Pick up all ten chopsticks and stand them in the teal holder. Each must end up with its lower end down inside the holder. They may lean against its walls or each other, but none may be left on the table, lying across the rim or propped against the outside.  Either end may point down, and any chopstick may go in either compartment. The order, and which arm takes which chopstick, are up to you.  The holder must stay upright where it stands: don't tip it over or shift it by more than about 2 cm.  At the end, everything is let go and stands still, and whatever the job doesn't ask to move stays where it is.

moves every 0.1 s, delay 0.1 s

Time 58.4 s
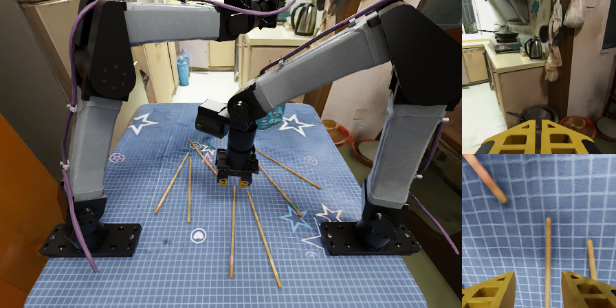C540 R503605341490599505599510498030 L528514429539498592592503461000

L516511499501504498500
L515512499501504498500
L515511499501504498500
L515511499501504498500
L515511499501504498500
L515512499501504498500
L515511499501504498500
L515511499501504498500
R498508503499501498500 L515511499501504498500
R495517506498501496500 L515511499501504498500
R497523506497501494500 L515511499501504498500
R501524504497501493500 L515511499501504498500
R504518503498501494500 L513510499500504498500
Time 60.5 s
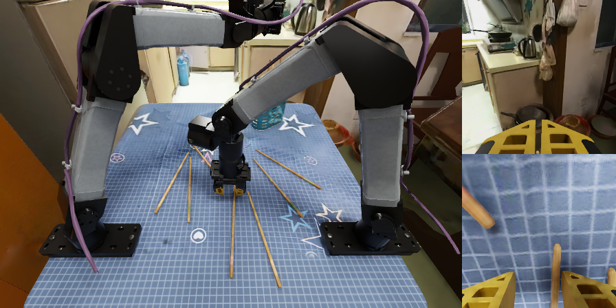C540 R501615342500600500600500497030 L532517428543497590590503457000

R513517495497500494500 L499498500
R513516495498500494500 L499498500
R512513495498500495500 L499498500
R512510496498500496500 L499498500
R512510496498500496500 L499498500
R512510496498500496500
R512510496498500496500
R512510496498500496500
R512510496498500496500
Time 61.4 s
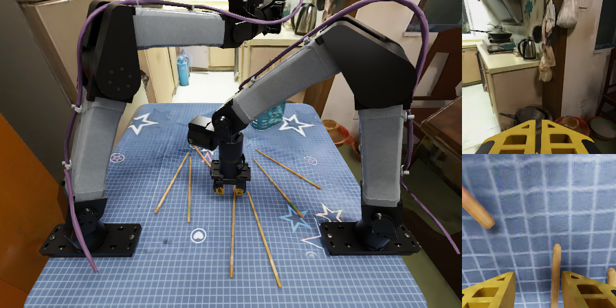C540 R501615342500600500600500497030 L532517428543497590590502457000

R512510496498500496500
R512510496498500496500
R512510496498500496500
R512510496498500496500
R512510496498500496500
R512510496498500496500
R512510496498500496500
R512510496498500496500
R512510496498500496500 L489504502496497500536
R512510496498500496500 L479509503492495499536
R514511494498500495470 L471521504486493499522
R517512493497500494470 L465525503482491498500
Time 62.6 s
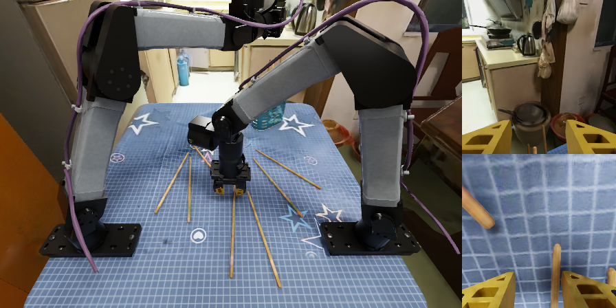C540 R501615342500600501600500497021 L532522429543501590590499457036

R516512493497500495489 L466510502486492498500
R516511493497500495500 L462508500486491498500
R515511493497500495500 L459512498484490498500
R515511493497500495500 L462512497485491499500
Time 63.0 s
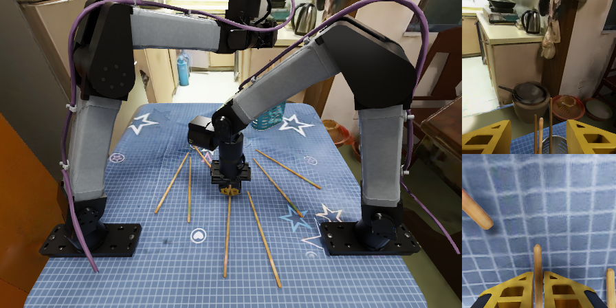C540 R501615342500600501600500497003 L526531429540514591592492461036

R515511493497500495498 L462518496483491499500
R515510493497500495498 L462524494481492499500
R515510493497500496498 L467519493484493499500
R517496497499500496498 L467517493484493499500
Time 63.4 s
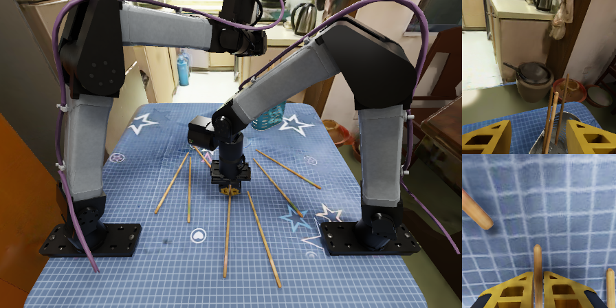C540 R501615342500600501600500497003 L519540429535528589594484469036

R520482501500500496498 L468515491484493499500
R523468505502500496498 L467517489483494499500
R522468504502500497498 L472509490488495500500
R519462513505499499498 L471511490487494500500
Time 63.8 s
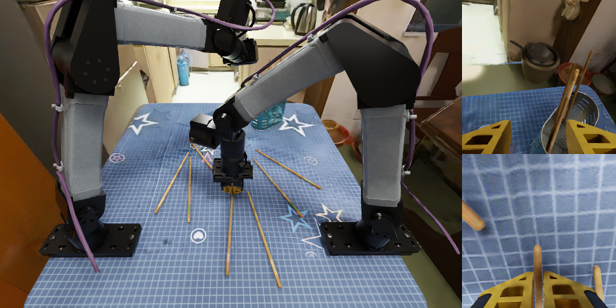C540 R503612343502600502600498496003 L513548428531541586595479476036

R516461520507499499498 L469513488486493500500
R517460525508499499498 L466516487484493500500
R517458529510499500498 L463518486483492500500
R518458530512498500498 L463518486483492500500
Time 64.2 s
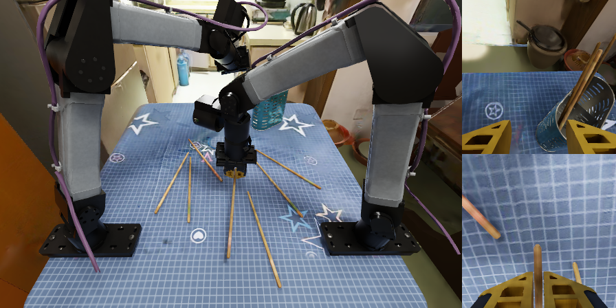C540 R505603350500600509600501494003 L508555426527552581596475484036

R518459532513498500498 L464519484483491500500
R515468522509497499498 L471511485487493501500
R513469524510498499498 L472511484487493501500
R513467526511498500498 L471511483486493501500
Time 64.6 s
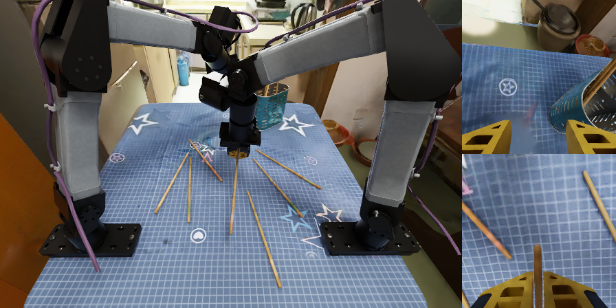C540 R506594360497598520600504494003 L501563424523562575596472494036

R512462532514499502498 L466514482484492501500
R512465526512499502498 L469510485487493502500
R510463528513499502498 L469511483487493502500
R508462530514498503498 L470513481486493502500
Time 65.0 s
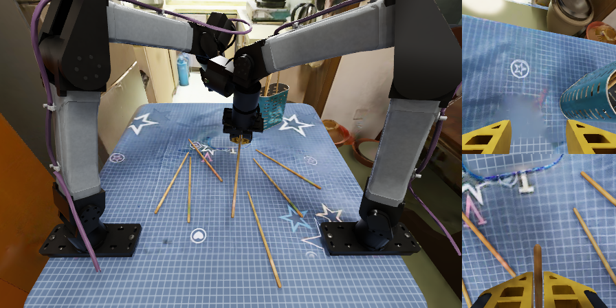C540 R508588369496595530600506493003 L496570421520571568596471502036

R508459536516499503498 L468517479484492502500
R508463529514499503498 L470511481486493502500
R506460530515499504498 L470513481486493503500
R505457532517499505498 L470516479484493503500
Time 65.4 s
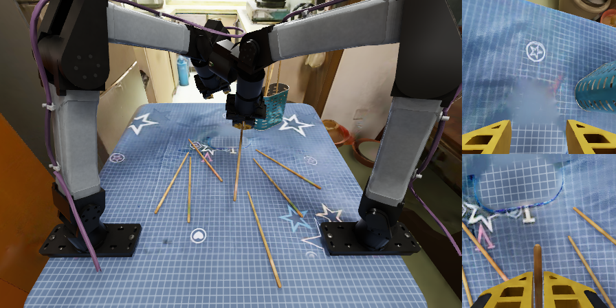C540 R509581377496592539600507493003 L491576418517578560595471511036

R505452537519500505498 L468521477482492503500
R504457532517500505498 L471518479484493504500
R504455532517500505498 L471521477483493504500
R505453532518500505498 L471524475482493505500
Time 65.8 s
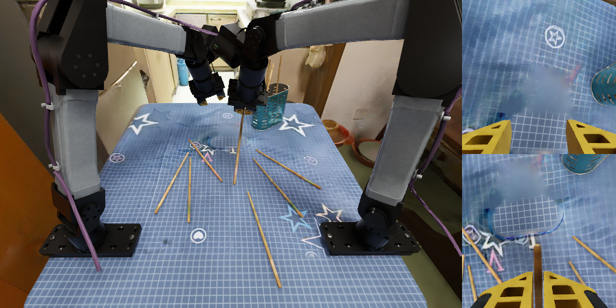C540 R510573386494587549599511494003 L486580415514585552594472520036

R506448537520501506498 L469530473480492505500
R505453531518501505498 L471527476482493505500
R505453533518501505498 L471529474480492506500
R504453536519501504498 L470531472479492506500
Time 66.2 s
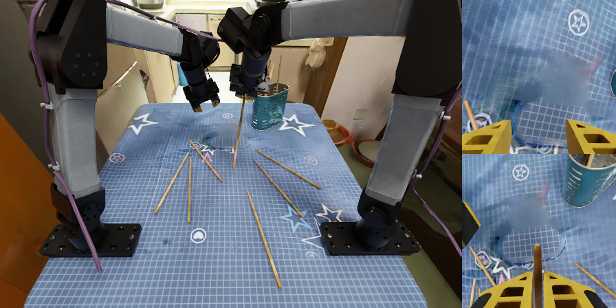C540 R511565395493580559599514493003 L481585412512590543592474528036

R505452542521502504498 L468536469476491506500
R504462533517502503498 L472531472480493506500
R504465533516502501498 L473529471480493507500
R505466535516502500498 L474527469479493507500
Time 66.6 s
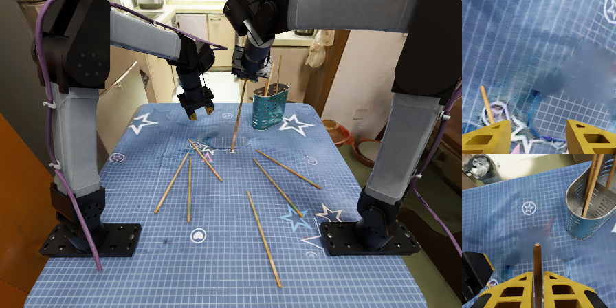C540 R512556404492571570598518493003 L477592408509594532590478537036

R507464540517502500498 L472528469478493506500
R510461541518503500498 L471528469479493506500
R511458539518503500498 L472525469480493506500
R511454538519502500498 L475523469481494507500
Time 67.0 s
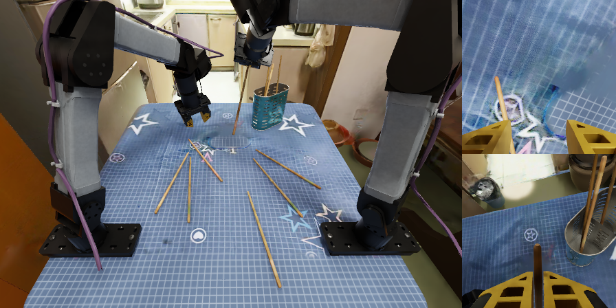C540 R514547416494560580598519493003 L472598404508597521588483545036

R508462529516502500498 L480518472483495506500
R510463529516502500498 L479517472483496506500
R512462531516502499498 L478516471483496506500
R515457535518503499498 L476517470483496507500
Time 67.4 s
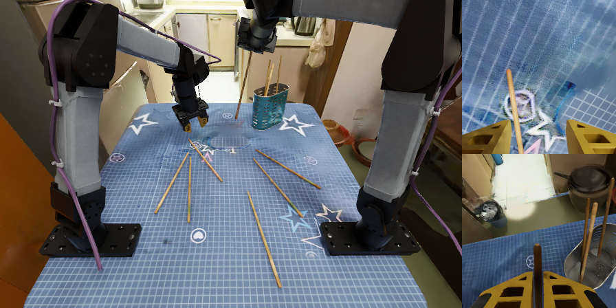C540 R517538424496551586598520493003 L471601402508599515586486548036

R512462528515503499498 L478515472484496507500
R514462528516503498498 L480515473484497507500
R516462529516503497498 L481514474485497506500
R522460534517504496498 L480514474485497506500
